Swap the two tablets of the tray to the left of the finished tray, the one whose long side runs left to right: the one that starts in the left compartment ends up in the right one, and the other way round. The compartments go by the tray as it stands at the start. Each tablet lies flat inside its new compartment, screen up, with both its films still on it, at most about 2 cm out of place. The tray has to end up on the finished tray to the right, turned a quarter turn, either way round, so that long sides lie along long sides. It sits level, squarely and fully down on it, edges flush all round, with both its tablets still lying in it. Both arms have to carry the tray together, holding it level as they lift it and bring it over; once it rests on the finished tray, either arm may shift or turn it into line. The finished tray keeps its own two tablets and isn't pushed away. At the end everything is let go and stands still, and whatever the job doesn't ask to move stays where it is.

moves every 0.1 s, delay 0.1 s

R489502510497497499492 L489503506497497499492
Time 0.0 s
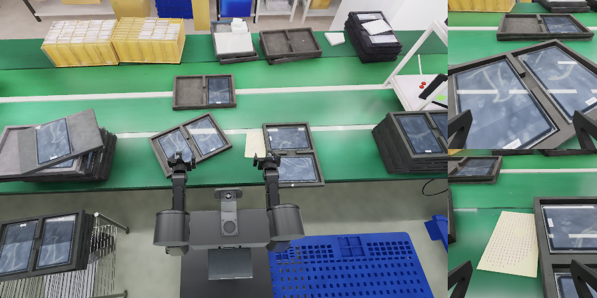C560 R559793411498537593600500502099e571804295 L446790411501533594600498499099e435804295

R477504520494494499492 L478506511493494498492
R469502529494492499495 L470505517492492498495
R469504529493493498491 L469503518493492499492
R469507527492493499491 L469506516493492499492
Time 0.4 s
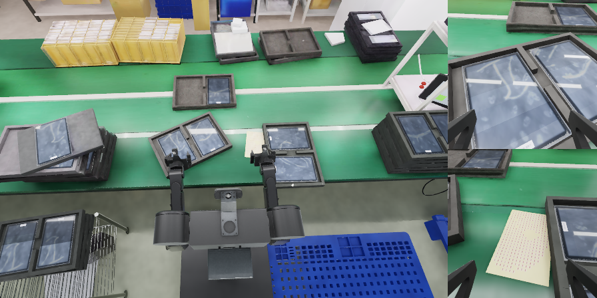C560 R551794418492546588599497510087e571803306 L437793416494543590600496508087e434804301

R466507527493493500500 L470508515492492498495
R468506528493493499492 L469508516492492498491
R467507527492492499492 L468506517493492498491
R468507527492493499495 L468507516492492499500
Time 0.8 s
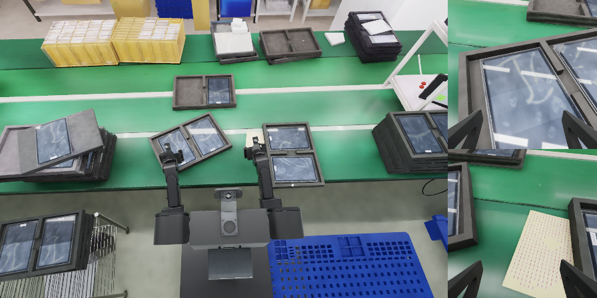C560 R541796427486554583598497519075e568802318 L427795420488552584598495517075e432802308

R467507527492493499491 L469507515492492499491
R465508527492492499491 L469507516492492498491
R467507527492492498500 L468507515492492498500
R467507526492493499491 L467507515492492499492
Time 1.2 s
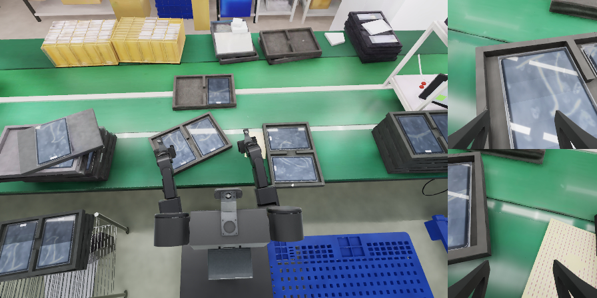C560 R530798436481563575596496528063e564798332 L416798426481562576596495528063e429800318

R466507526492492499491 L468508515491492499492
R465508525491492499495e493479539 L469508515491492499495
R468508525491493498492e494476539 L469508515492492499491
R473508523493493497492 L471508513493493498491
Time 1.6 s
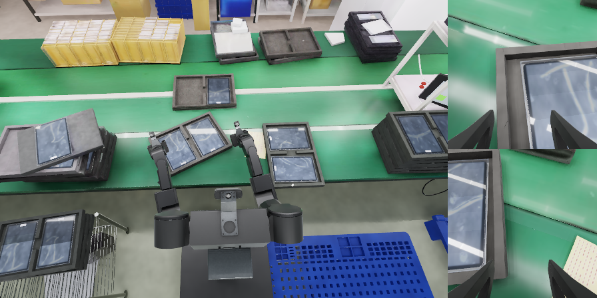C560 R519800446475571566592498538052e561791346 L405801432475570567593497537052e425796327

R477508519493495499500 L476508510493494498500
R478508514494496499500 L480506508494495499500
R483505509496496500500 L487504505496496500500
R487507506497497500500 L489507503498497500500
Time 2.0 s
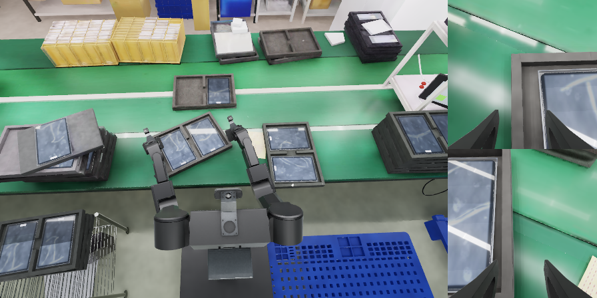C560 R512801453473576559590498544046e558784356 L397803436472576559590499544045e422792334

R490510505 L492509502498498499500
R489510504498498500500e502491510 L492510501498498499500
R488508503e503491510 L492506502
R494506505499498497500 L493505502499498500500
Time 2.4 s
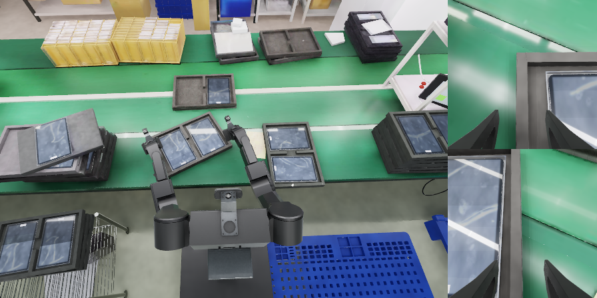C560 R507805454469577556588501547046e557782358 L395806436472578556589500545045e421791335

R502507505 L493505502
R501507505 L493505503499498500500
R499506504499499499500 L493504501
R498504503 L494502500
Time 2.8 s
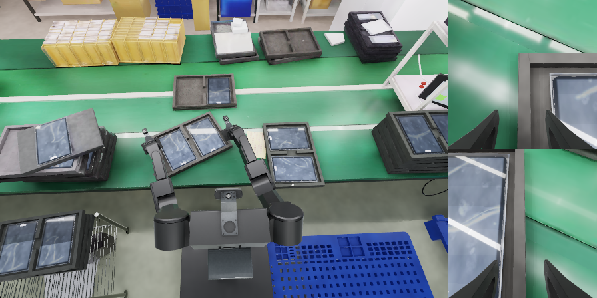C560 R506807455470578555588501547046e557780360 L394809437471579555589500546045e421790336

R499500503 L495500500
R498499502 L496499500
R498499501 L496498500
R498499501 L496498500
R498499501 L496498500
R498499501 L497498500
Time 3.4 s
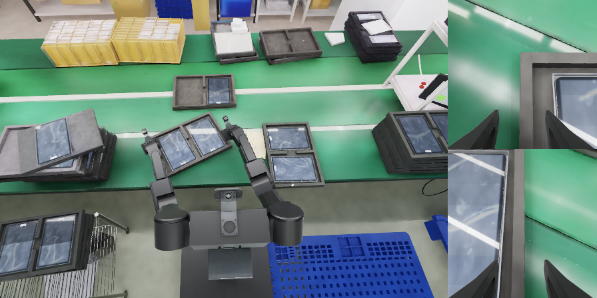C560 R506808456470579554588500548046e557780361 L393809437471579554588500547045e421790336

hold
hold
Le486495499
Le472489497
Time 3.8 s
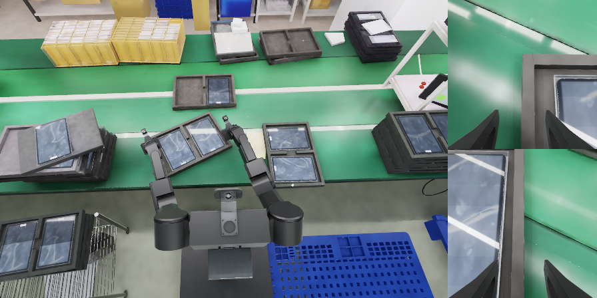C560 R506807456470579554588500548046e557779361 L392809437471579555588499548045e419789336

L498500499498501503500e465484496
L502504498e466482497
L505505499e466479498
L502505497e463475499
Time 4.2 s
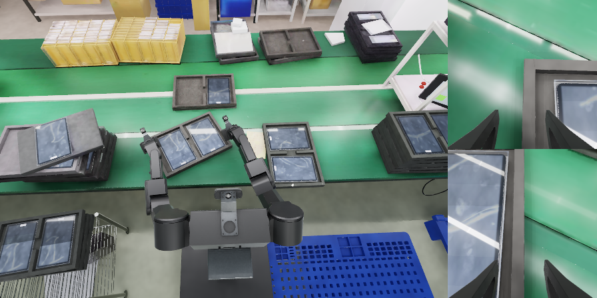C560 R506807456470579554588500548046e557779361 L392808438470578555588499548045e409784336

L497503496e461471501
L497501497e462467504
Le465464507
L500500497e467462508
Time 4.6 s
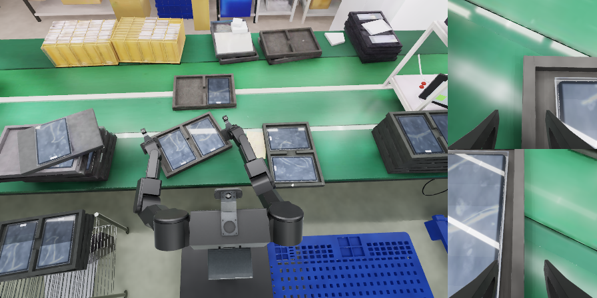C560 R506807456470579554588500548046e557779361 L392808438471578555588499548045e399776336

L498505494e469461508
L495506493e472459509
L495506493e478465509
L494505493
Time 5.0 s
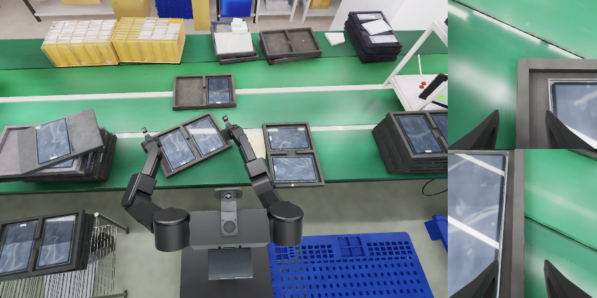C560 R506807456470579554588500548046e557779361 L393807439471578556588499547045e391765339

L496507493498498499500
L497507494
L497503496
L497501498
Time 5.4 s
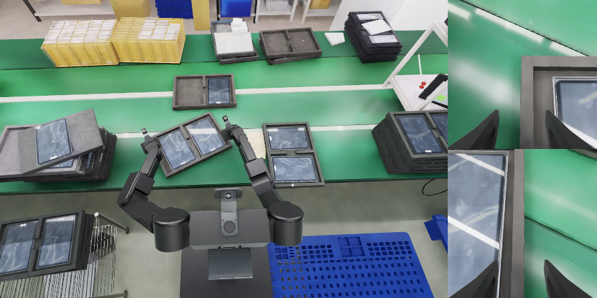C560 R506807456470579554588500548046e557779361 L392809438470578554588500548045e388762340

hold
hold
L500502499
hold
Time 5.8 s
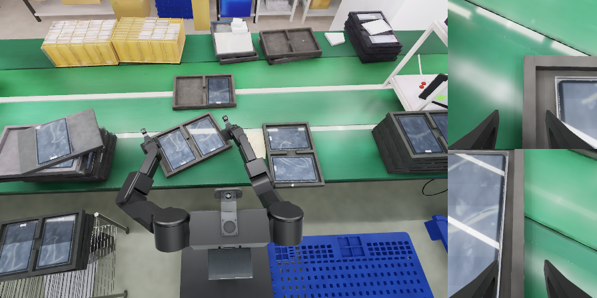C560 R506807456470579554588500548046e557779361 L392809437470579554588500548045e387760340

hold
hold
R499507502 L501506500
R498514503 L501512501
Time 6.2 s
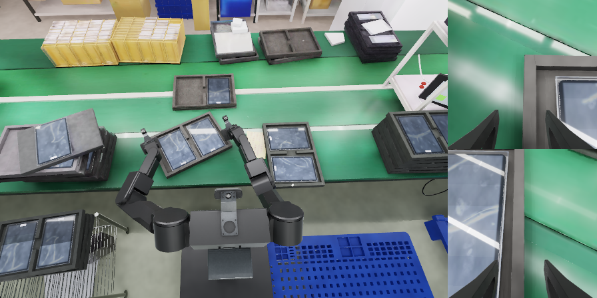C560 R506808456470579554588500548046e557779361 L392809437470578554588500548045e387760340

R498519502 L502518501
R496520501 L502523499
R494519502 L505524499
R493518502 L505525498
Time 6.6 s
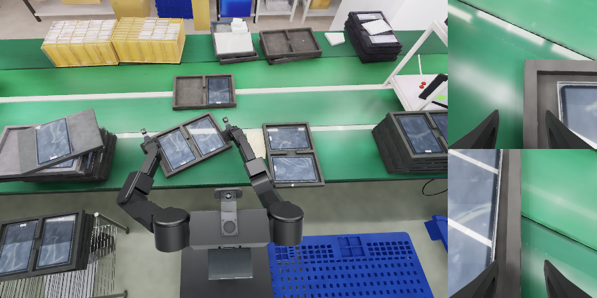C560 R506814458471578555588500547046e557779362 L391811439469577556588500548045e388761341

R495512500 L503522496
R497507498e502496504 L502519494497500499500
R495504499500500500474e503497503 L504516496498500499474
R497504499500500499474 L505517496498500499474
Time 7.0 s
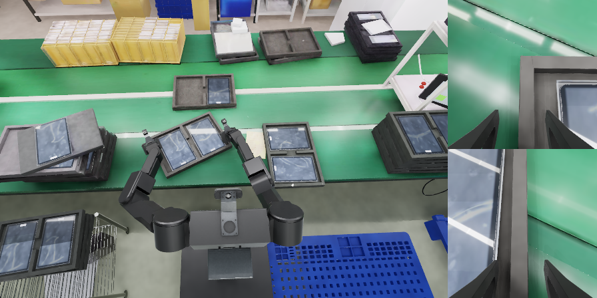C560 R503818458470579554588501548040e556777363 L391814440470577556588500547039e390762342

R504507500500501499486 L505519496498500498486
R501508499 L504519495
R501507498499500500483 L502517494497499499483
R501505498499500500482 L502514494497499499483
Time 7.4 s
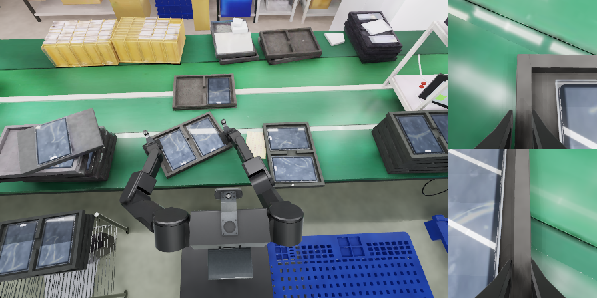C560 R503819458470578555588500547018e556777364 L392816440470577557588500547012e391763342

R501504498499500500484 L502513494497499499494
R501504498499500500484 L502513494
R501504498499500500484 L503513495
R501504498 L503513495
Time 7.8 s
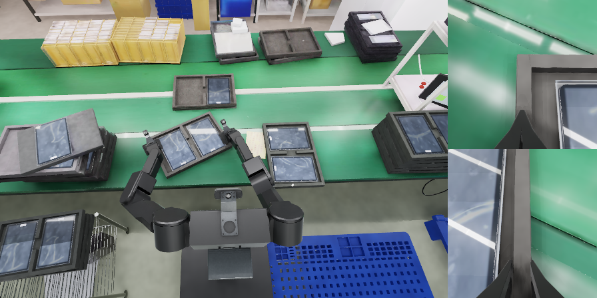C560 R503819458470578555588500547017e556777364 L392816441470577557588499547000e391763342

R501488498 L502497495
R501473498 L502482495
R505462496 L506470496500502501500
R508453496504501502490 L509461500503504502500
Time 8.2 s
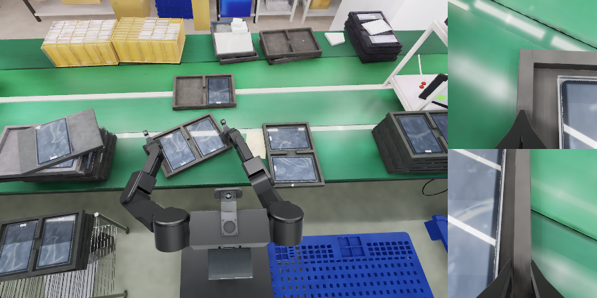C560 R504818456473582550588500547017e557778363 L393815438471580552587500549000e390763342

R516460491506503503490 L517469502504505501500
R522471485507505503490e525516480 L524479503504507501500
R522479485506505503490e523514480 L525491500502507500500
R523477485507504501490 L525494499501506500500
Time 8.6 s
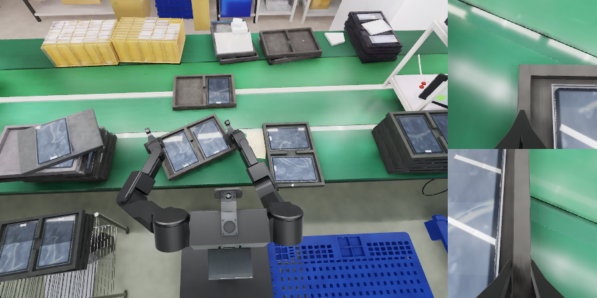C560 R511813449475583550590501543017e562783357 L399807437473579555590500544000e388760341

R523474485507505502490 L526494497501506500500
R521475486506504503490 L527495498502506500500
R525476486506505503490 L530496498502507500500
R526475484507506503490 L532499495500507500500
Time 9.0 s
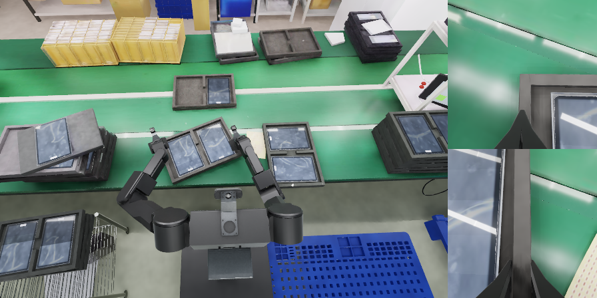C560 R520813440479583552592500538017e569788348 L406805437476578557592500539000e389761342

R524476485507505502490 L530500494500507500500
R525477484506505502490 L531500496501507499500
R526475483506506502490 L532500495501507500500
R524477486506505502490 L529501495501506500500
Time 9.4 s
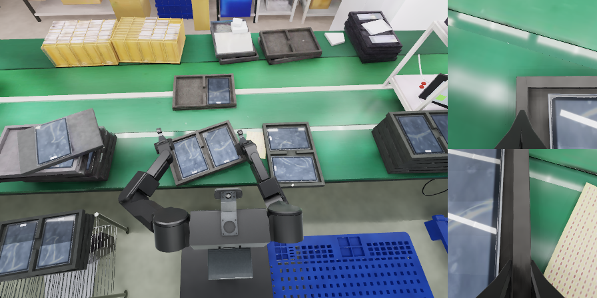C560 R528813431481583553595500533017e575792340 L415805435479578558594501533000e390762343

R519482493507504502490 L526505499500506499500
R516486499507504502490 L520508503500505499500
R512496500506504502490 L513517502500503500500
R510504501505503501490 L506525499
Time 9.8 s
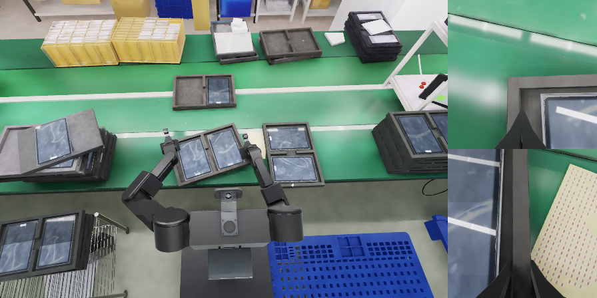C560 R534814427483581555596501529017e578794333 L424807436484578560596500526000e393764344

R509510501503502500490 L501532494
R509515501 L500532493
R509511499 L502522494
R509508496 L502513494
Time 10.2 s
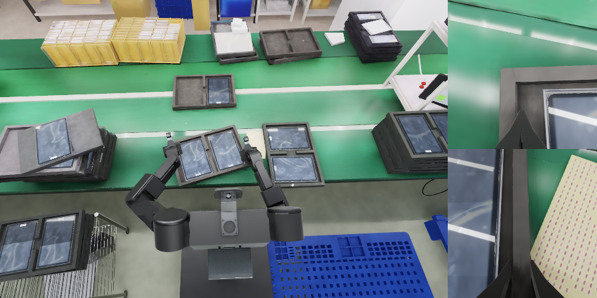C560 R534819427482580558596501528017e578796330 L424817435483578560597501526000e396768343

R509505497501502500516 L502506496500500499532
R509504498500502500516 L501503497500500499532
R509504498500502499515 L497503497500499500525
R506503497 L489504496499498501507
